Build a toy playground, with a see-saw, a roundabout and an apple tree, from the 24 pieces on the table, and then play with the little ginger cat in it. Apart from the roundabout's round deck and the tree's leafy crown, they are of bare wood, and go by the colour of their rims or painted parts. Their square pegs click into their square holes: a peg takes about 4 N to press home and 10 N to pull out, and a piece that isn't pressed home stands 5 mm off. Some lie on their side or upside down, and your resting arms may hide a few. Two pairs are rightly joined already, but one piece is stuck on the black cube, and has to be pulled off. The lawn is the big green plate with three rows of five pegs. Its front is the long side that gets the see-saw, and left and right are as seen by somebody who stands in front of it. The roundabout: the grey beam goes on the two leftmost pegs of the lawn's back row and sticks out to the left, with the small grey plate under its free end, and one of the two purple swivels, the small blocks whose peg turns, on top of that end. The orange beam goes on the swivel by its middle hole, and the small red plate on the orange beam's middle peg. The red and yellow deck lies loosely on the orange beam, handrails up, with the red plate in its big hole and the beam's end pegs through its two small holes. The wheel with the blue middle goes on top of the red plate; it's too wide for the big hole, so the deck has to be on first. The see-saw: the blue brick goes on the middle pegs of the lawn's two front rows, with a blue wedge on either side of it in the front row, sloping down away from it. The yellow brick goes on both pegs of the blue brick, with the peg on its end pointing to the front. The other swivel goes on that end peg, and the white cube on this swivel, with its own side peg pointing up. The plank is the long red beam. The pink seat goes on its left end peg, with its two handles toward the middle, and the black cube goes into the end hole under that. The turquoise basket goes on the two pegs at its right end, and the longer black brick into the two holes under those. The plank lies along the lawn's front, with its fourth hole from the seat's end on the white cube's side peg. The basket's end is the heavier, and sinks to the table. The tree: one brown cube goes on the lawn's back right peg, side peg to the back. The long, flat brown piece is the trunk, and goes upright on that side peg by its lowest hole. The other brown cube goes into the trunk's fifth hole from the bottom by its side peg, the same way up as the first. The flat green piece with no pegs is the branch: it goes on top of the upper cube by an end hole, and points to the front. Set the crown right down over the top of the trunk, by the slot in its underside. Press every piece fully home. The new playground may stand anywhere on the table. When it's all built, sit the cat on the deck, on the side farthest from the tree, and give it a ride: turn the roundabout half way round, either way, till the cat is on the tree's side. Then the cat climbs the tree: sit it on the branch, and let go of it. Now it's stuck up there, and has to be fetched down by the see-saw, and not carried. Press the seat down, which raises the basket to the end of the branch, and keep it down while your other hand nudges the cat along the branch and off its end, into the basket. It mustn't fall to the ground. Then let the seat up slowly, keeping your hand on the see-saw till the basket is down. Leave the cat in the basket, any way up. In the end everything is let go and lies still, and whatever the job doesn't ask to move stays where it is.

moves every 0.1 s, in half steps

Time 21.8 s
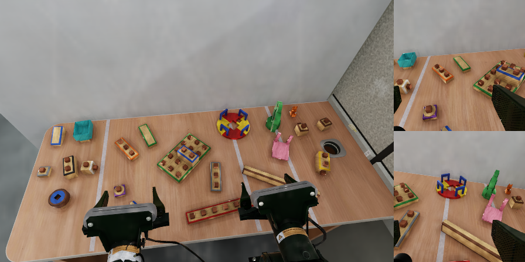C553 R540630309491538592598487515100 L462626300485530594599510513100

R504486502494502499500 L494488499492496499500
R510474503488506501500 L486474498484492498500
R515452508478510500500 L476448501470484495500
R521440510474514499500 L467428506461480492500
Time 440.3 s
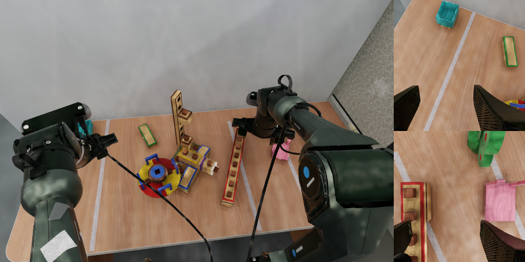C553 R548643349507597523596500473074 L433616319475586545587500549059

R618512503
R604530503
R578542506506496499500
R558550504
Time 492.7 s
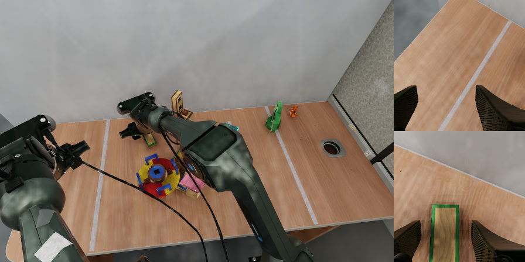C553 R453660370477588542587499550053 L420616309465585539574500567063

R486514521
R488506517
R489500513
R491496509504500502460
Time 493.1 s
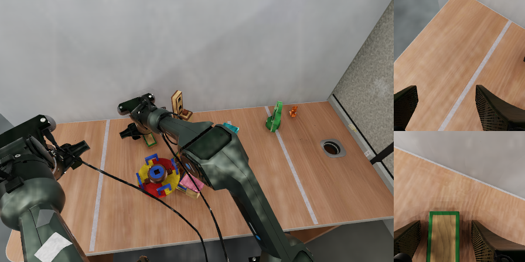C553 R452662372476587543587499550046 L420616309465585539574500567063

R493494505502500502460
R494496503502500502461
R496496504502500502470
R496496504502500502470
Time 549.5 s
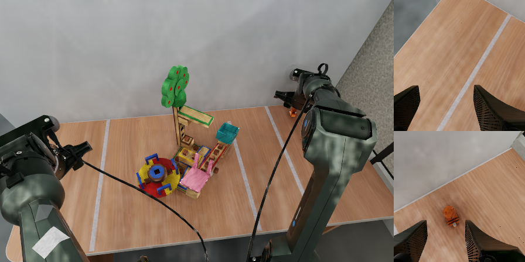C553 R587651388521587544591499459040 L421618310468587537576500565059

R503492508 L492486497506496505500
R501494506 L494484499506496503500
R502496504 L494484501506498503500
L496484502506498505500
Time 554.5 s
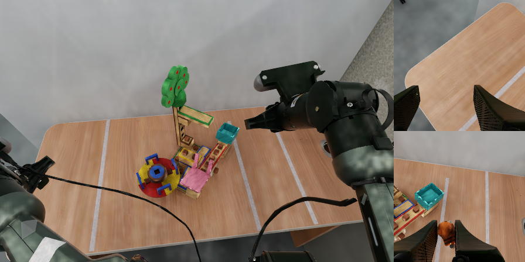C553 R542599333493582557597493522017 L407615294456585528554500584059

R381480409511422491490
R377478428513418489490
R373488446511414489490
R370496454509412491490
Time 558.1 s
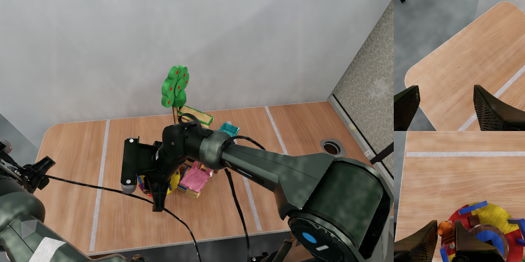C553 R468636306455589495488500599017 L407616294456585528554500584059

R500520502
R500516502
R500512502
R500508502
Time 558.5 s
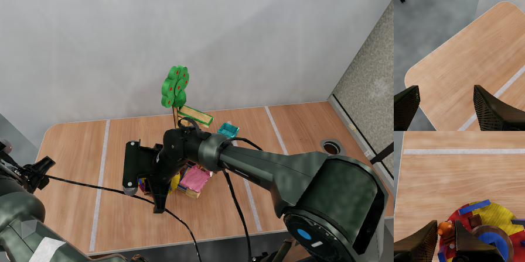C553 R468639306455589495488500599017 L407616294456585528554500584059

R500506502
R500504500
R502504500
hold
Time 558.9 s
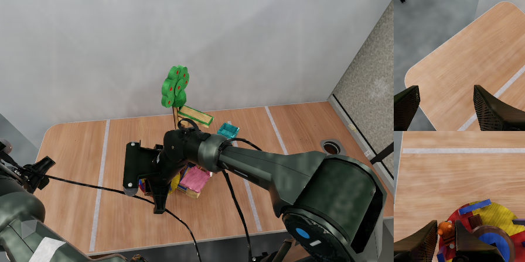C553 R468640306455589495488500599017 L407616294456585528554500584059

hold
hold
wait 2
R500500500500500500514 L509504513500508498496
R500500500500500500512 L517508526500516496500
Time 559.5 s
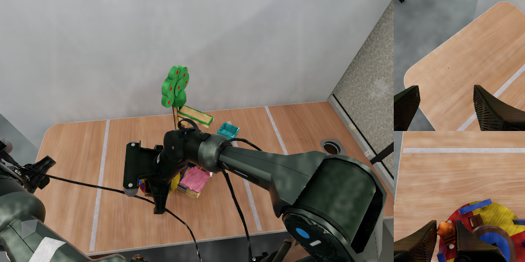C553 R468640306455589495488500599019 L407616294456585528554500584059

R506486501500500500509 L537516550499530494489
R514474502 L551522566499540492491
R528448505500502500500 L579532587499554488481
R541424511 L600538599500566486484
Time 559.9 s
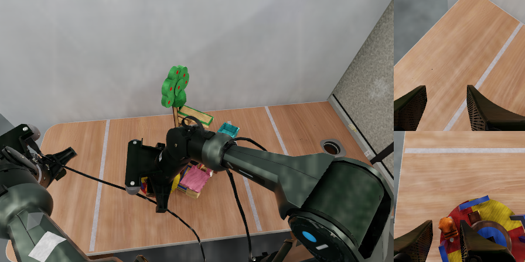C553 R470636306455589495488500599028 L417618307468586539573496568040

R560402539504522502516 L620538602502572486476
R573394564508540503516 L628536598502576486483
R588398582510558505524 L637532587504574486479
R595402591511566505517 L642530580505574487486
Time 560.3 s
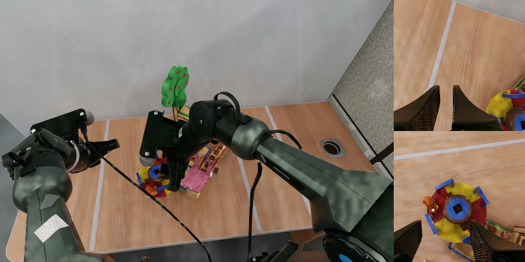C553 R481621316453588508510497599055 L439623322495587549594488531011

R608406582511572507508 L648528564505574487487
R617408575511574507500 L651526557507572489494
R628416564511578507500 L642522542507566489500
R635426557511582507500 L633520531507560491500
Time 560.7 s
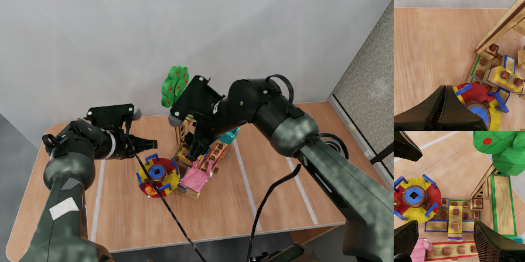C553 R499608329458585532550493586059 L464625331521584549598481491000

R644444548507584507500 L609520518507548491500
R650458543505586507500 L589522512507540493500
R653480535503588506500 L558530506505524494500
R654496527499588506500 L534536504502514498500
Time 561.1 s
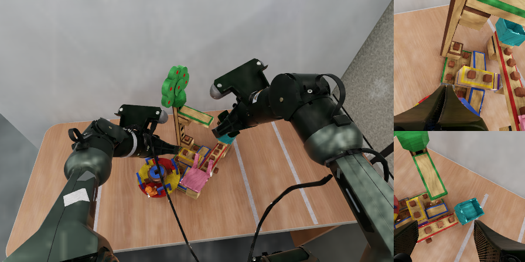C553 R522603336474583550584494553059 L478628332535581547593478469000

R655522517497588506500 L512534503
R654536511497586506500 L504528502
R641542499498580504500 L500518502
R628538490500572504500 L500512502
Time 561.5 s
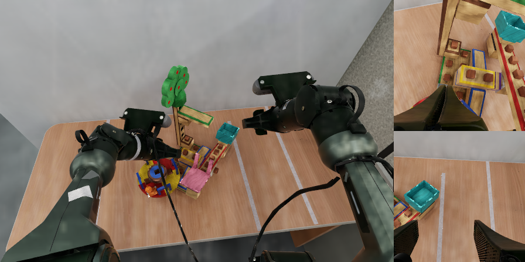C553 R546611338496585553600499510059 L478631332536581547592478468000

R604530483502560502500 L500510500
R589524481502550500500 L500510500
R566514485502538500500 L500510500
R554508488504530498500 L500510500
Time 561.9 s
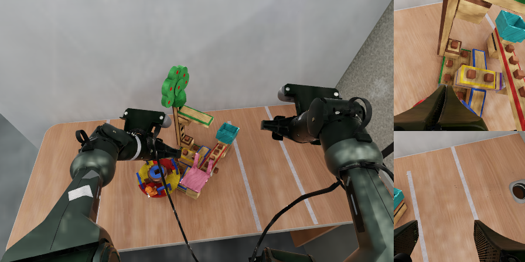C553 R558616335508586551599500483059 L478632332536581546592478468000

R537502492504520498500 L500508500
R527498493504514498500 L500504500
R519494496504508498500
R514492498504506496500
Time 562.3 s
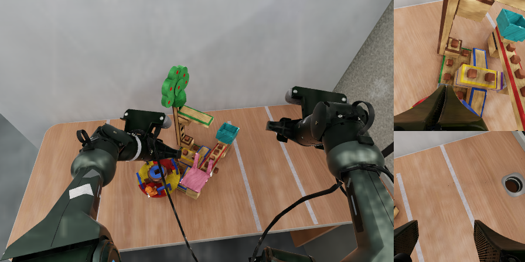C553 R561617334511586550597501477059 L478632332536581546592478468000

R510490499504504496500
R508490499
R508490499
R508490501
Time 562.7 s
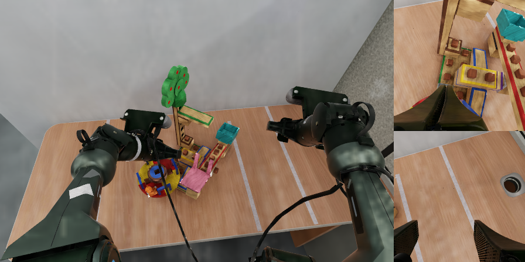C553 R562617334512585551597500476059 L478632332536581546592478468000

R506492501
R504494500
R502496500
hold
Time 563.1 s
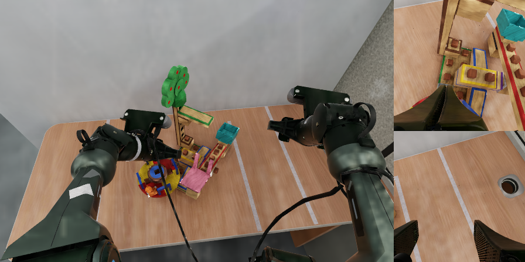C553 R562616334513585551597500475059 L478632332536581546592478468000

hold
hold
L502512500
L502522500500502502500
L502532500
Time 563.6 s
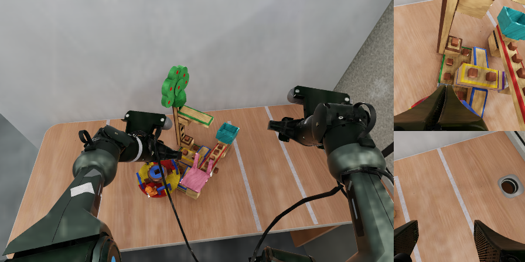C553 R562616334513585551597500475059 L479634332535582546592478468000

L500538500
L500534500
L500528500
L494514501497488494500
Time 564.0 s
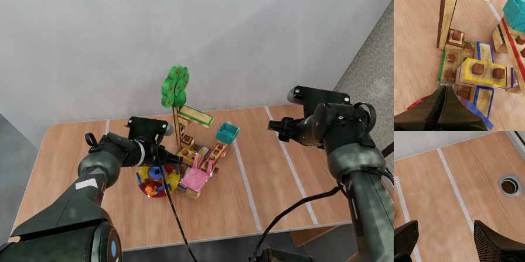C553 R562616334513585551597500475059 L479640332535582545592478468000

L490506503491478487500
L479502504483460476500
L469500505476444465500
L465498504474438461500
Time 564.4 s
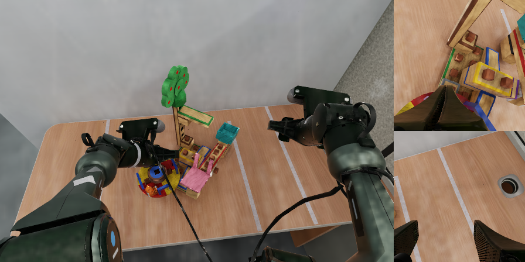C553 R562616334513585551597500475059 L476641333535582546593465491000

L466494502472438461500
L466494498474440463500
L466496494474442465500
L465498490475446467500
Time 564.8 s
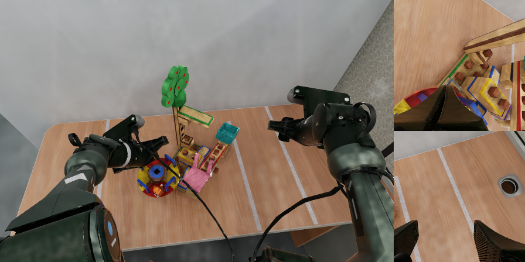C553 R562616334513585551597500475059 L470640333536581546581449528000

L465498486477448467500
L468498482477450469500
L470498479477450469500
L475498475477452469500
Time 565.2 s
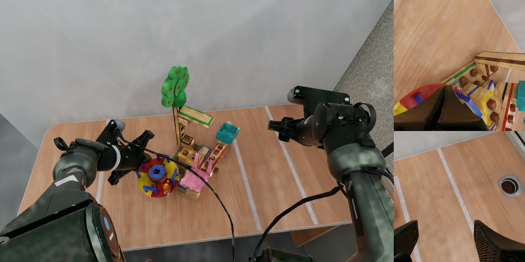C553 R562616334513585551597500475059 L465640331536581546559442556000

L477498471477452469500
L482500466477452471500
L486498462477452471500
L488498460479454472500
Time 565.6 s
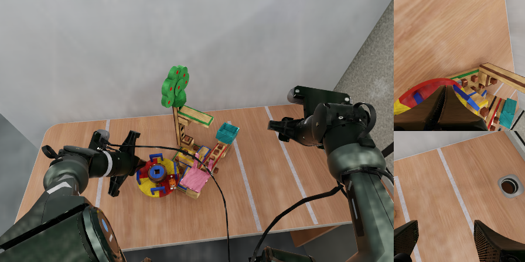C553 R562616334513585551597500475059 L462640327536581546531443576000

L490498459479456474500
L495498457481460476500
L499498458481462476500
L503500458483464476500
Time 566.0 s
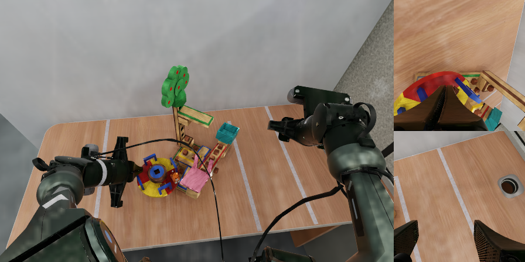C553 R562616334513585551597500475059 L460640322536581547507448585000

L507500458481464476500
L511500459481462476500
L513500459481460476500
L516500460481460476500
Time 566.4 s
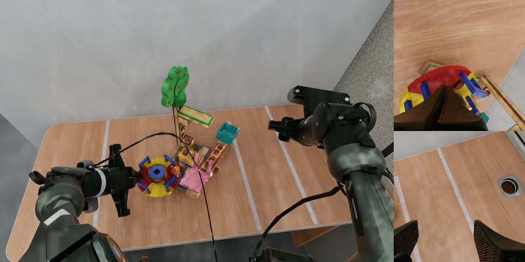C553 R562616334513585551597500475059 L461640316536580547477458588000

L520500460479460474500
L524500464479458474500
L526500467477456471500
L530500469477454471500
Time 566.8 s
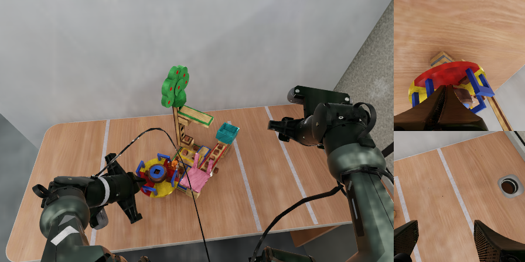C553 R562616334513585551597500475059 L464640311536580547451473583000

L531500471477452469500
L533500475479456472500
L530500479479460474500
L526500485482466478500
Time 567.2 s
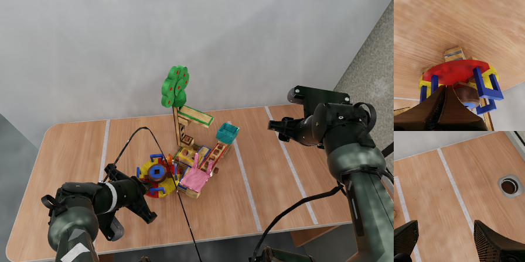C553 R562616334513585551597500475059 L469640308537580547429491570000

L521500488486472482500
L515502490489478487500
L513502491491482491500
L511502493493486493500
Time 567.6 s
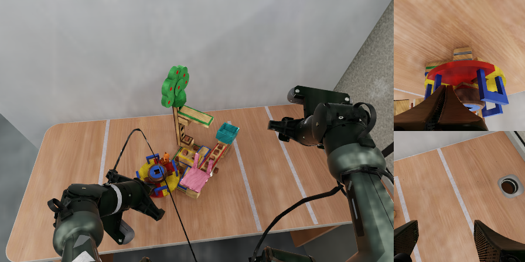C553 R562616334513585551597500475059 L472640307537580547420501561000

L509500495494488495500
L505500494496494498500
L503500494
L501502494
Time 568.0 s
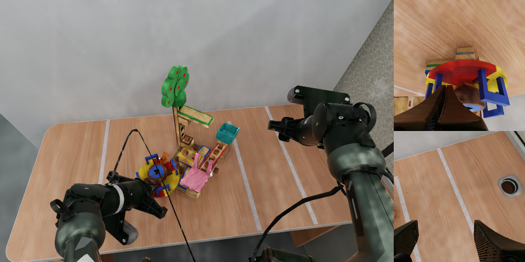C553 R562616334513585551597500475059 L472640307537580547418504557000

L501502494
L501502494
L501502494
L500502496
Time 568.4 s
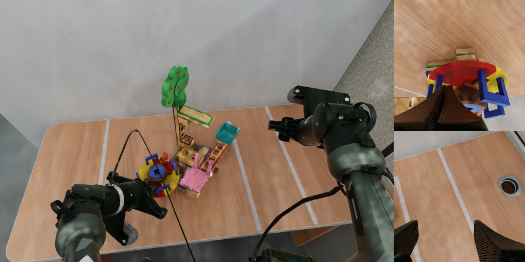C553 R562616334513585551597500475059 L472640307536580547418503557000

hold
hold
hold
L500484500
L500468500
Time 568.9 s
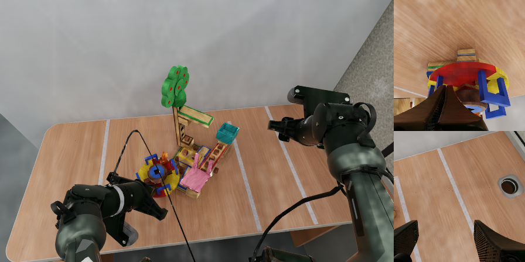C553 R562616334513585551597500475059 L472640306536581547418504557000

L500454502503512506500
L497446506508522515500
L495456510517542530500
L495468513522558539500
